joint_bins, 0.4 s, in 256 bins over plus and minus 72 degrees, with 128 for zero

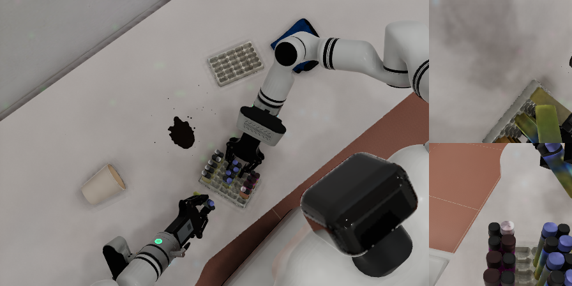R joints 38 106 -125 -47 95 64 -102, 261 -35 20, -16 63 -76, 97 25 0, 26. L joints -27 -73 163 84 14 24 -185, 244 85 102, 12 -76 -63, 74 -36 57, 22. Camera 117 178 1203, 18 -18 -97, -70 -71 0

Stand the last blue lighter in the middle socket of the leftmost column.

128 128 128 128 128 128 128 109 136 119 129 124 104 127 101 0
